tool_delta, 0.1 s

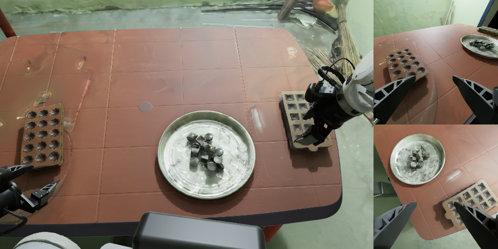R 300 693 404, -34 93 10, 45 7 89, 82. L -371 752 301, 40 59 70, 87 -1 -49, 82. Camera 856, 0 85 52, 100 0 0

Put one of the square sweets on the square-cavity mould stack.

R532502523502488494500
